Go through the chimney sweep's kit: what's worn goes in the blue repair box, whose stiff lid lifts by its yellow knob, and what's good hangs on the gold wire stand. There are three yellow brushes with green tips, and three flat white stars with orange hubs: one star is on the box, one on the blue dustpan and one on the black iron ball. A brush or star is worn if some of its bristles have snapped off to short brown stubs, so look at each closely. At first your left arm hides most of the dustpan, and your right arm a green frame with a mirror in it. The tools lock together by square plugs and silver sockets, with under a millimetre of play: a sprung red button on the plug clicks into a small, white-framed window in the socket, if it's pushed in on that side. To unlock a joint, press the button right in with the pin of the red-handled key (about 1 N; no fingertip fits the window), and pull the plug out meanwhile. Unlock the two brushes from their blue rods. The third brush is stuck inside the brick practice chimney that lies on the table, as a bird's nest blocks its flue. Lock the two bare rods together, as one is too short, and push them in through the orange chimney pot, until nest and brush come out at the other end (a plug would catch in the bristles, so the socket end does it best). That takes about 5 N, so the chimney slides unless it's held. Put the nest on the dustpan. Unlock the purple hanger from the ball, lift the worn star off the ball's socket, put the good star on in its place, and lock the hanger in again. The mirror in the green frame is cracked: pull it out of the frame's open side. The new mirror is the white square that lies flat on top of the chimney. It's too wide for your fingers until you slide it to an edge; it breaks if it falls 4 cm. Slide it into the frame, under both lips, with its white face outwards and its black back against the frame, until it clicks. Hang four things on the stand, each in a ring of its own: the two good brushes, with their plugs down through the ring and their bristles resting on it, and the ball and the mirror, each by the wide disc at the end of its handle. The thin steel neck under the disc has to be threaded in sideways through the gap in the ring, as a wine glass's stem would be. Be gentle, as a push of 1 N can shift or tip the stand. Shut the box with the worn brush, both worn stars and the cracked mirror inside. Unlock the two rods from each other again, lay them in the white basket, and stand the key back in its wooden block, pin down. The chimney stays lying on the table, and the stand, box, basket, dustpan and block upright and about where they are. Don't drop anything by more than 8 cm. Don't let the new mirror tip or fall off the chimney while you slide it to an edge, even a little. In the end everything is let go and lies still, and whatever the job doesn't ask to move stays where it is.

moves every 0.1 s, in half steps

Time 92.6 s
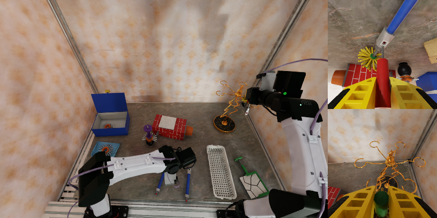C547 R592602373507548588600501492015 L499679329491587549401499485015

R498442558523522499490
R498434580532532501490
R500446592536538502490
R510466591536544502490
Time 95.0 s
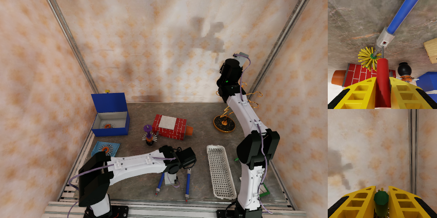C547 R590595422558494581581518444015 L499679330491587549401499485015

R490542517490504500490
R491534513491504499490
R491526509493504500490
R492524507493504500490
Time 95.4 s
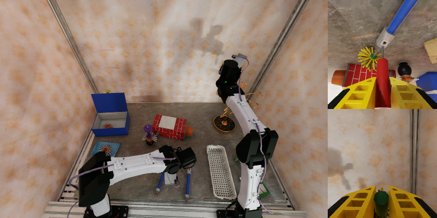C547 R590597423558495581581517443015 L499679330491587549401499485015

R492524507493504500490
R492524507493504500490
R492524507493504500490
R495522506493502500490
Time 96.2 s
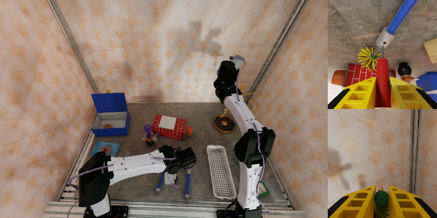C547 R589600424559497581580515442015 L499679330491587549401499485015

hold
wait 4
R500518507497500500490
R500536517493500500490
R498556526488500499490
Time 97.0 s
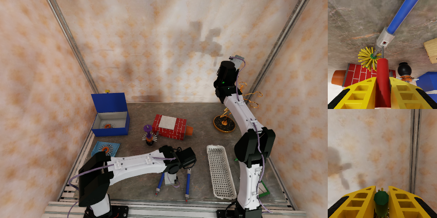C547 R589601425559498581580514442015 L499679330491587549401499485015

R497574535486500499490
R499564529488500499490
R498558526488500499490
R499546519493500500490
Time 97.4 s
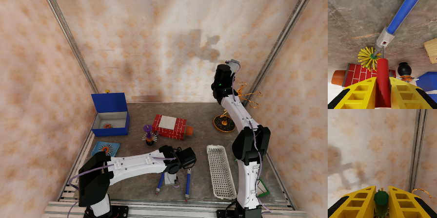C547 R588609428559503580580510441015 L499679330491587549401499485015

R499544519493500500490
R500538517493500500490
R500540517493500500490
R499536514
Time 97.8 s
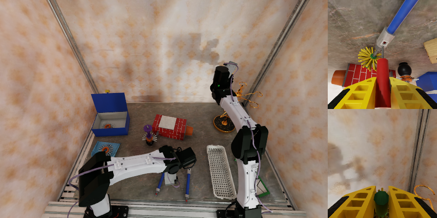C547 R588614430559505580580508441015 L499679330491587549401499485015

R499532514
R501532513496500499490
R499534514
R499536514496500499490
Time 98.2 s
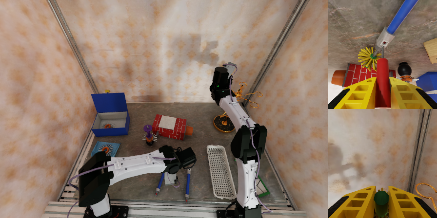C547 R588616431559506580580507440015 L499679330491587549401499485015

R499536514
R501530513
R500524510
R501522508
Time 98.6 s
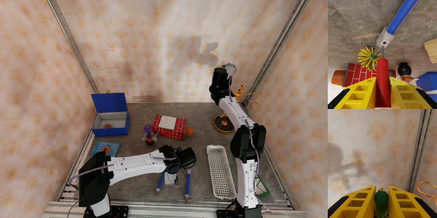C547 R588617431559506580580506440015 L499679330491587549401499485015

R501520508
R501520508
R500520507
R500518507
R500514507
R499506504
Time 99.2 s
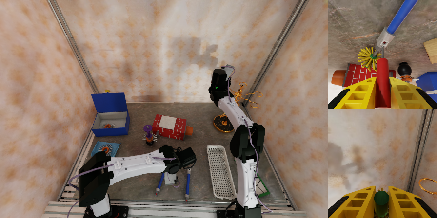C547 R588620432559508580580505440015 L499679330491587549401499485015

hold
R500494500
R500494500
R500494500
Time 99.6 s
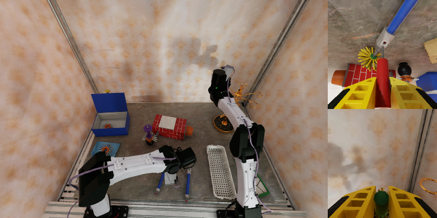C547 R588620433559507580580506440015 L499679330491587549401499485015

R498496499
R500496500
R500496500
R500496500
R500496500
R500496500
R500496500
R498496499
R498496499
hold
R501496498
R501496498
R500496500500500500519
R498496499500500500519
R500496500500500500515
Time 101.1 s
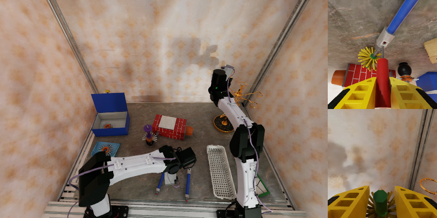C547 R588620433559507580580506440033 L499679330491587549401499485015

hold
R501496498
hold
R501474488504500501500 L497500500506502499490
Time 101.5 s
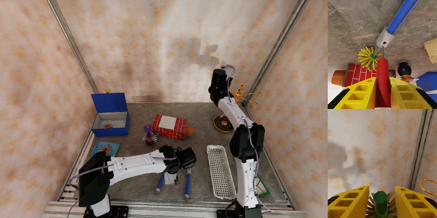C547 R588620433559506580580506440033 L499679330491587549401499485015

R502446477509500501500 L494500498513506499490
R502430470512500501500 L492500497516508499490
R483432448502498507500 L492500497513508499490
R461434427495494514500 L501488498511506495490
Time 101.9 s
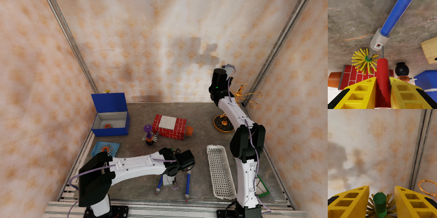C547 R587617431559507581580507441033 L497682330488584552401496485015

R458444425492494514500 L507480498509506491490
R448472422482492514500 L505482496508506493490
R445512426471494516500 L505482494508506493490
R444546427459494515500 L504486495505504494490
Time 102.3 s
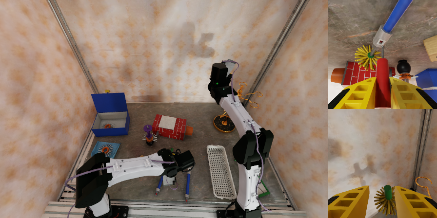C547 R578609422553513584583513445033 L497680330491583555401499486015

R441558425454494516500 L501494498
R441548418455494517500
R445526413461494516500 L500504500
R446520408463494517500
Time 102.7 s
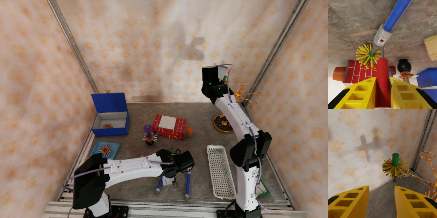C547 R566616414548532582584509447033 L497679329493583555401500487015

R445522406461492519500
R445528406460492518500
R444538407461490519505
R442552410463490517505
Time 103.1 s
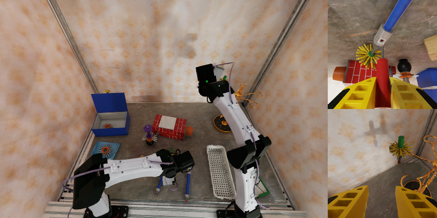C547 R556616404539546580586512451036 L497679330493583555401500487015

R440564412463490517500
R461544427473494513500
R467542426472494512500
R469542423471494513500
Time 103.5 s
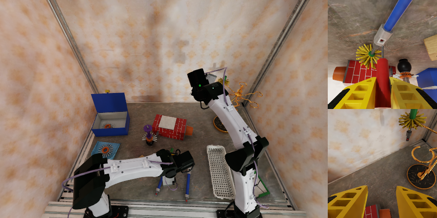C547 R547623397531557576588513454037 L497679330493583555401500487015

R468544422469494512500
R461556417461494509500
R461566417455492507500
R471566424456494505500
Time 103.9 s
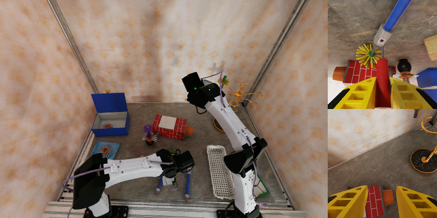C547 R539628389523568569589514457037 L497679330493583555401500487015

R472576430458494504500
R468592432458496504500
R461604432458494504500
R473588438464496501500
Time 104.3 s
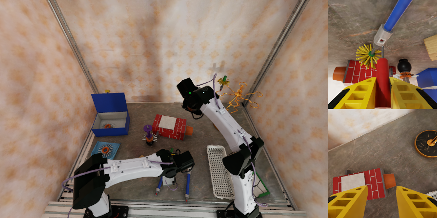C547 R532639382517579559590512458037 L497679330493583555401500487015

R474574437468496504500
R474562437472496507500
R466564431473494510500
R474544441479496509500
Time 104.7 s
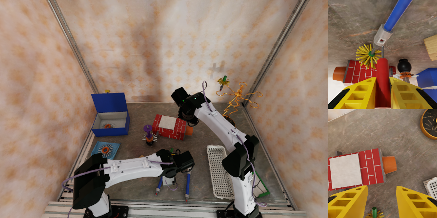C547 R527652375514587547591507460037 L497679330493583555401500487015

R468534445483496513500
R468534445482496514500
R463552436478496513500
R471540444482496511500
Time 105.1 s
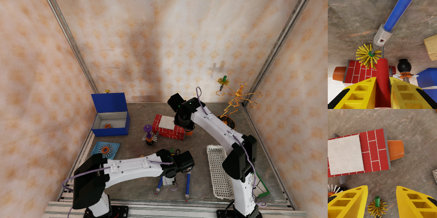C547 R520659370508591540592509462037 L497679330493583555401500487015

R470540446482496511505
R468540445481496513505
R464548437478496513500
R472536443480496510500
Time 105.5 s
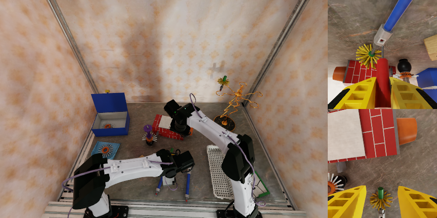C547 R514667364502595532592511463042 L497679330493583555401500487015

R470540443480496510500
R470544443479496512500
R470554439476496510500
R475548442477496508500
